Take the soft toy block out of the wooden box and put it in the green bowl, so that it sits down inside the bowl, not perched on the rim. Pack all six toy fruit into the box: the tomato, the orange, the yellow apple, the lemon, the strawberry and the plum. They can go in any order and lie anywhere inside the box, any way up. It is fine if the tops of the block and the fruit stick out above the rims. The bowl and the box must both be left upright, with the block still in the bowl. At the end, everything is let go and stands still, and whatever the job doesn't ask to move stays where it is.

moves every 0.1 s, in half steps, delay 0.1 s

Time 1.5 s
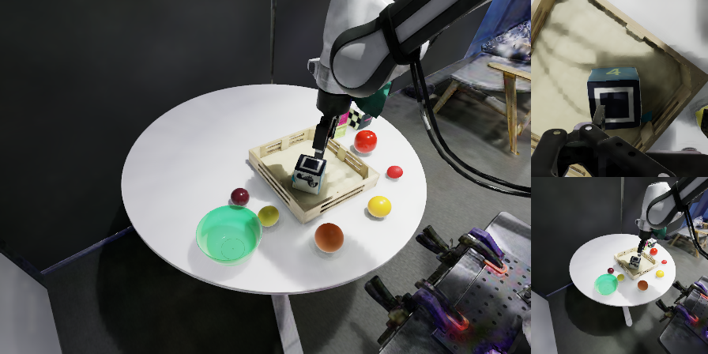C545 R538616391500600500458500409088e604483318

R479582560500488500500
R486546539502492499500
R490520527503494501500
R495502521
R498494518
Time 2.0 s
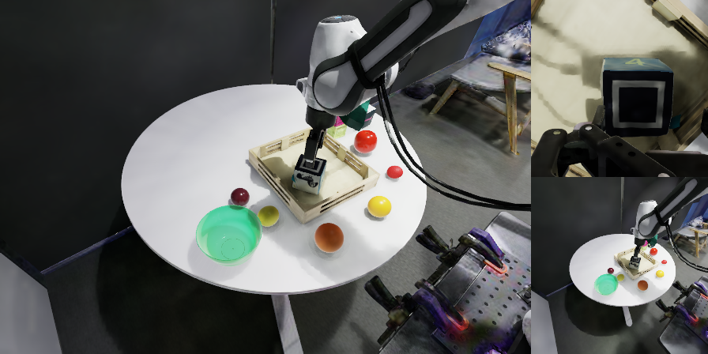C545 R535630399500600499463499407088e598493329

R499494515
R500496513
R502498512
R503500508
R501502504
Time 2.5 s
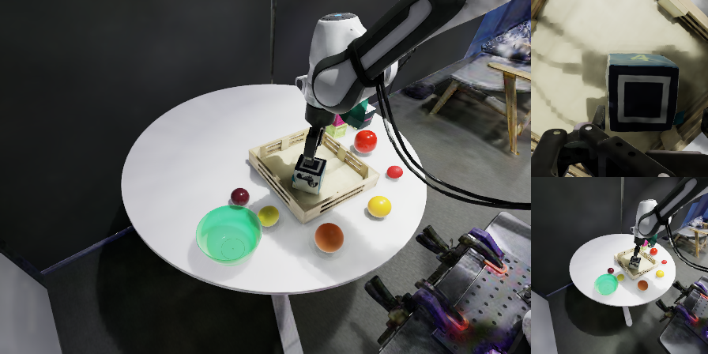C545 R535629401500600500464500407088e598493330

hold
hold
hold
hold
hold
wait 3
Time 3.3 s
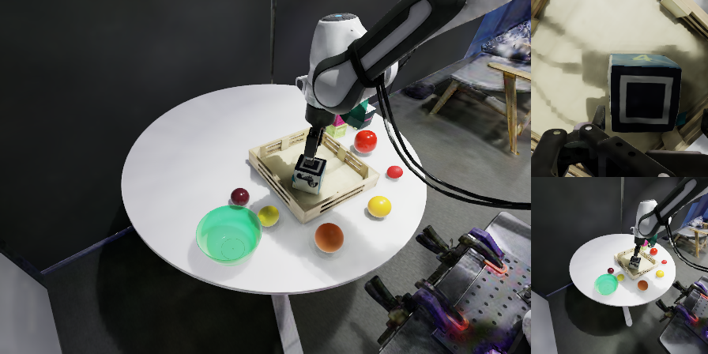C545 R535629401500600500465500406088e598494330

hold
R498512505
R495524510
R495544510
R497562510
R498574507
R500578506
R503570503
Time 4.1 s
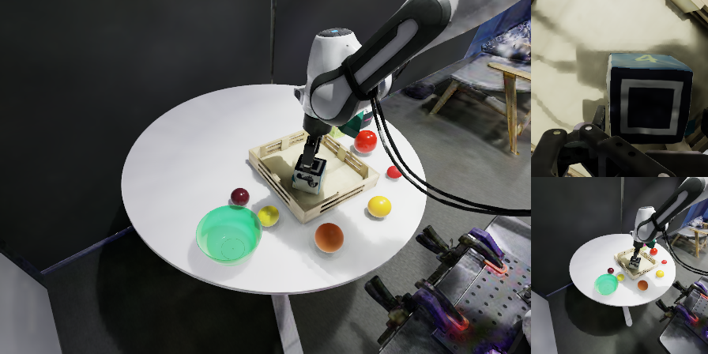C545 R534638401499600500465499406088e596498334

R505558502
R506536504
R504516505
R505502507
R505496507
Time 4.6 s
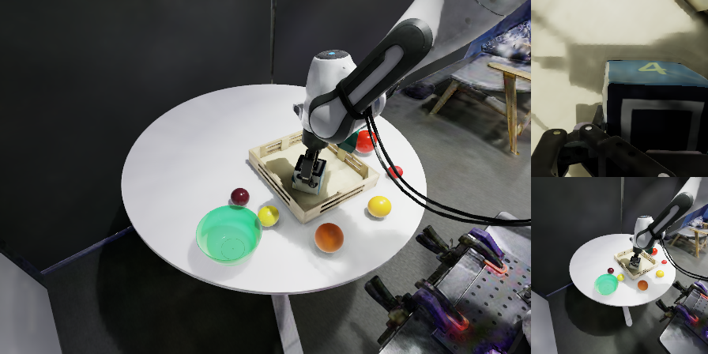C545 R534647401499600499465499406088e594503337

R504496505
R505498502
R504498499
hold
hold
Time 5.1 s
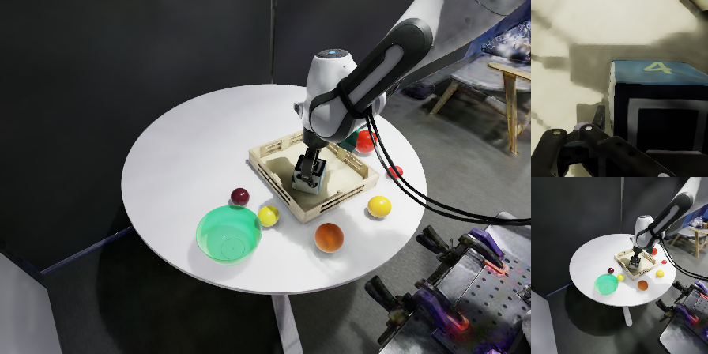C545 R534647402499600500465500407088e594503337

R501498496
hold
hold
hold
hold
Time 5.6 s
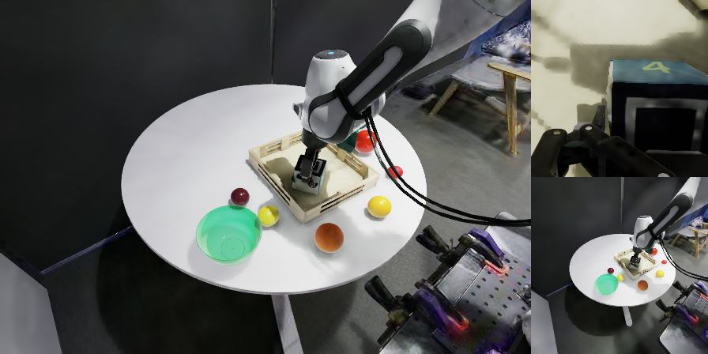C545 R534647402500600500464500407088e593503337

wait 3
R501498497499502498460
R501498497499502498460
R501498497499500498460
R503498497497500499460
R503486497497500499460
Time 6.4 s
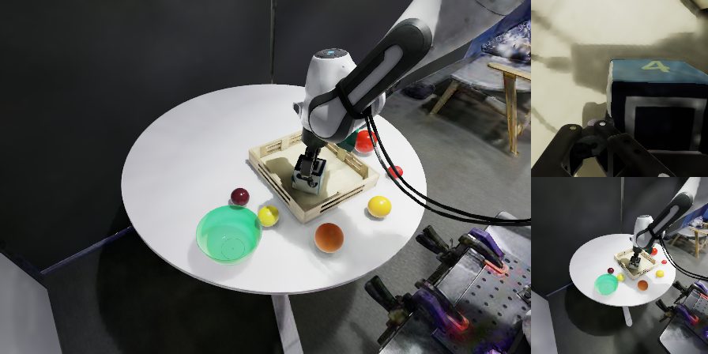C545 R534646402500600501464500407072e593503337

R503472497497500499460
R501434496498500501460
R497398492
R471378461
R446372430
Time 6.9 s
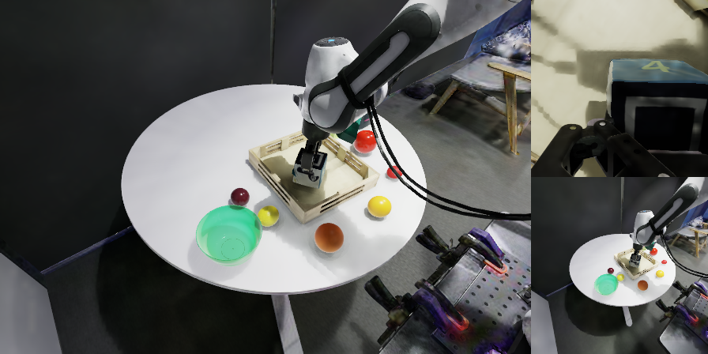C545 R534638403500600501464501407072e594499334

R413392393
R395416370
R382444359
R380462358
R382478364
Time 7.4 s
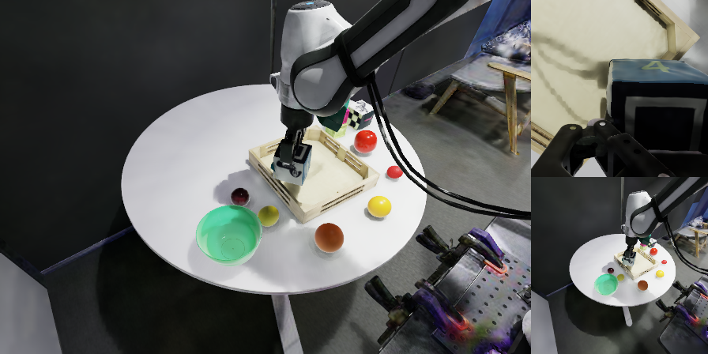C545 R516620383500600501465501406072e594490322

R382486370
R380492377
R373498381
R379508397
R385520409
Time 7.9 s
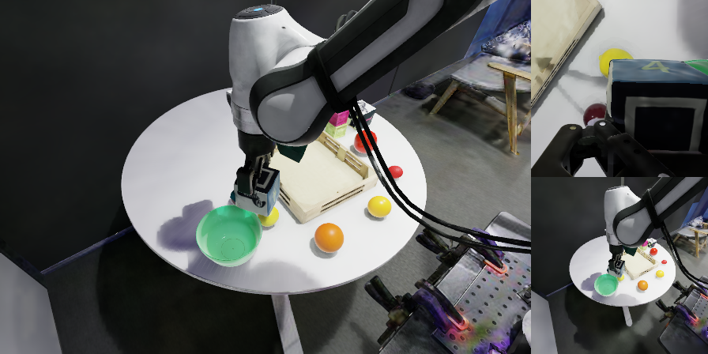C545 R495617356499600501464500407072e588490314

R408532439
R430538463
R454532489
R469524502
R478514510
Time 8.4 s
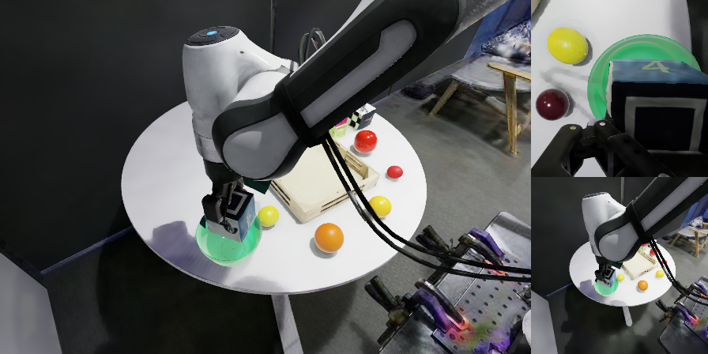C545 R483620344500600501464500407072e581494311

R480508509
R482506509
R484506508
R486508507
R491508503
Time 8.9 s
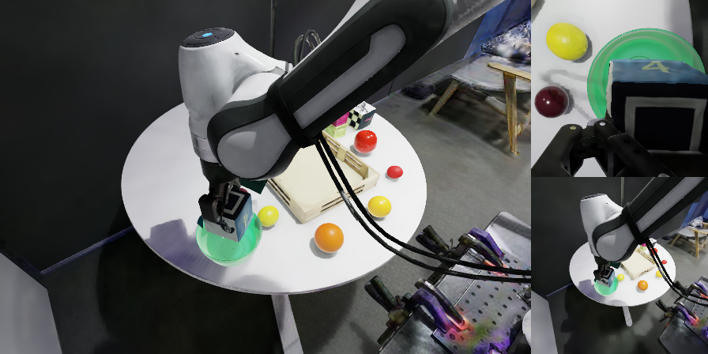C545 R481621345500600500464500407072e580495312

R494506500
hold
hold
R502496499
R504496499
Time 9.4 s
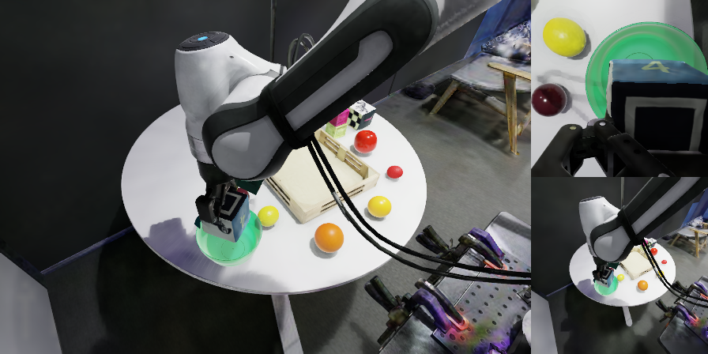C545 R480622345500600500464499407072e579497313

R504496499
R504496499
R504498499
R504498499
R504498499
R504498499
R499512498
R497528497
R497556497
R495582498
R491602499
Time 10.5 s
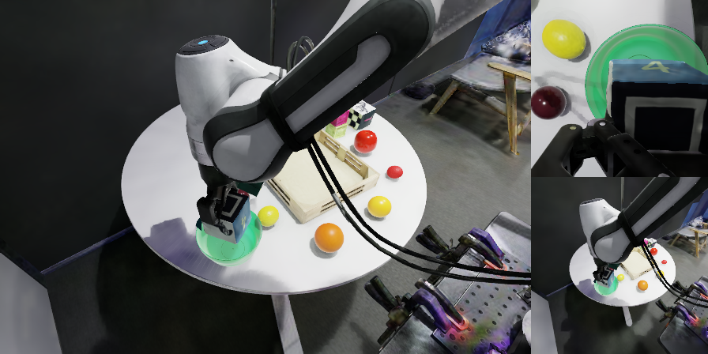C545 R481624345501600499464500407072e578498314

R485610501
R488600502
R489586504
R486556507
R484532508506500504490
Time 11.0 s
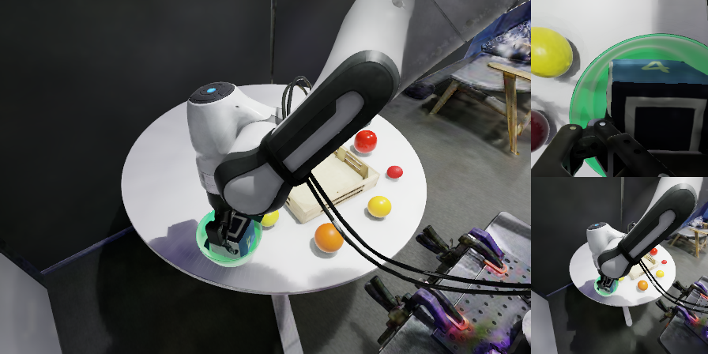C545 R482641343502600498464499407072e573505317

R482516509506500504490
R482510509506500504490
R484510508
R484512508
R485512505503500503517
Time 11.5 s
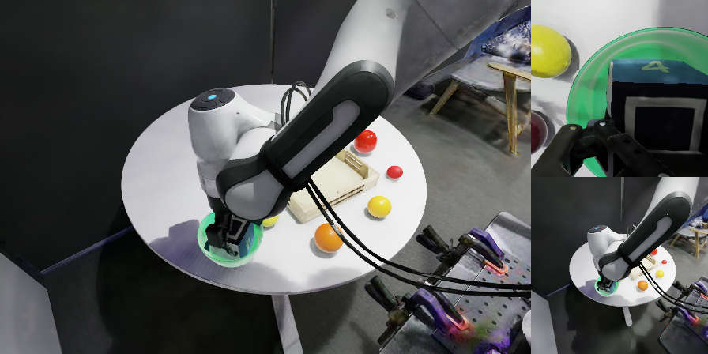C545 R482642344501600499464499407072e572506317

R488510502501500502517
R492506503501500502517
R496504501500502500511
hold
hold
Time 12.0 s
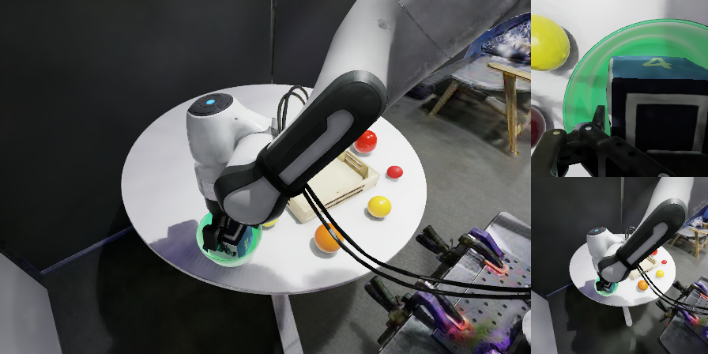C545 R480644345500600500464500407089e571508316

R501496497
R503496497
R503498497
R506498498
R506498498
R506498498
R506498498
R506498498
R506498498
R506482498
R506466498
R504422499498500501493
R503380497498500501493
R507360514498504501494
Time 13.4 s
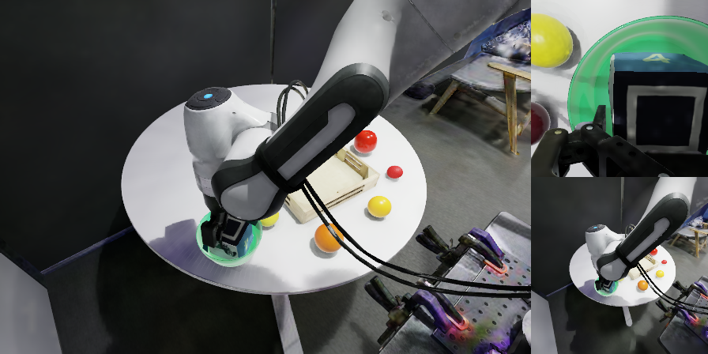C545 R479640345500600501463501407084e572506316

R513354531498508501500
R522402579498520501500
R525454618496530499500
R523520649496538499500
R517568662496542499500
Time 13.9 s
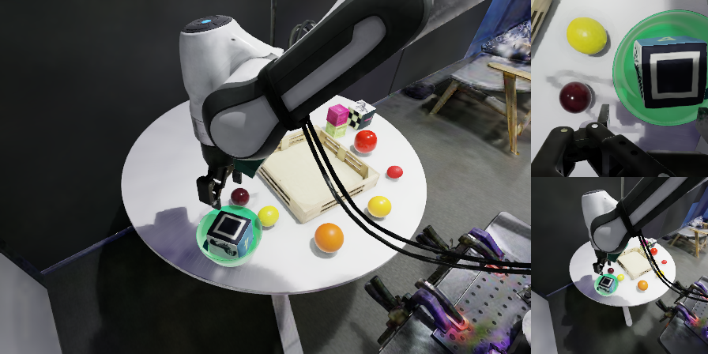C545 R481619357500600501453501412081e579498315

R505602640496536501500
R494618616496532501500
R482604576497522503500
R475586549499514504500
R469552528500508506500
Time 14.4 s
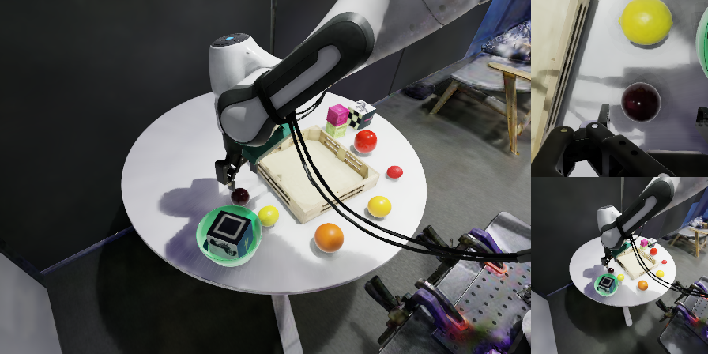C545 R487634379503600500436502423081e575509325

R472526518500504506500
R476510515500502506500
R481504511502502506500
R484504508
R487506507
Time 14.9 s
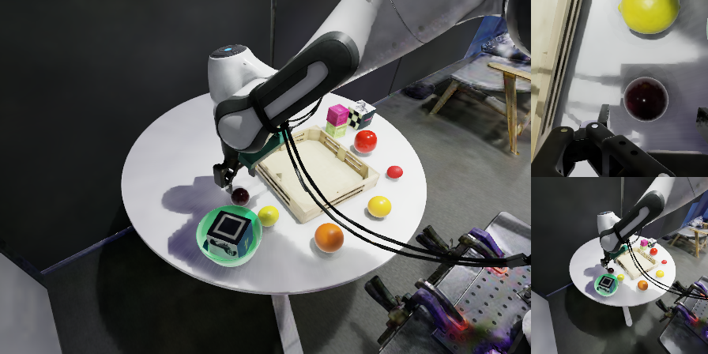C545 R485638381502600500434501425081e573514327

R487508507
R491508503
R492506503
R496502501
hold
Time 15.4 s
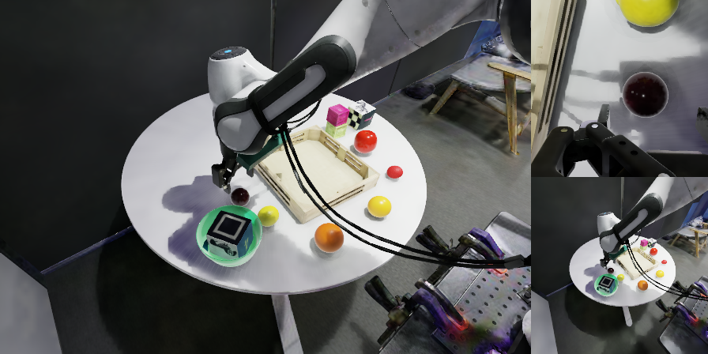C545 R484639382501600500434501425081e573515327

hold
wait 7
R501514502
R497528503
R498558505
R496586506
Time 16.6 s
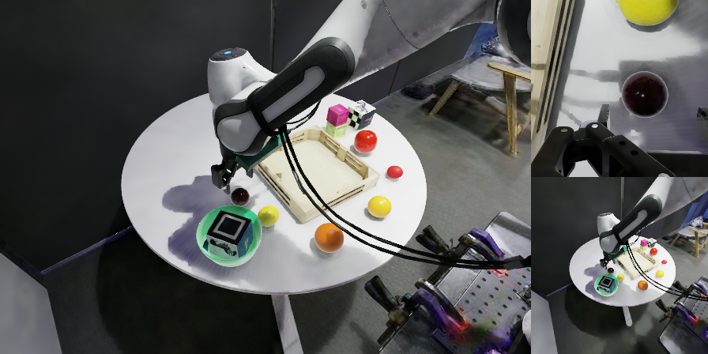C545 R483641382501600500433500425081e572517328

R498590505
R500582506
R498554507
R498526511
R496508512
